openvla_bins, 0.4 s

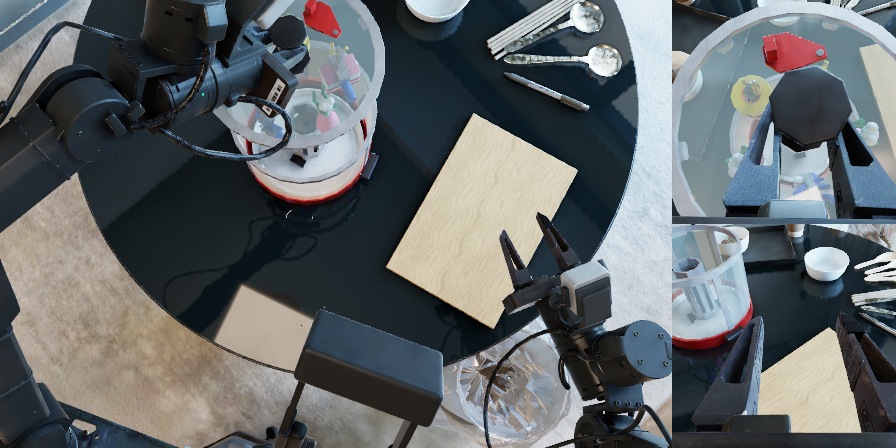R 228 8 729, -35 -88 31, 93 -35 6, 44. L -49 -189 641, 54 -45 71, 72 69 -10, 26. Camera 960, 0 -16 -99

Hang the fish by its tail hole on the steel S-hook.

138 129 127 127 129 126 113 128 128 128 128 128 128 0
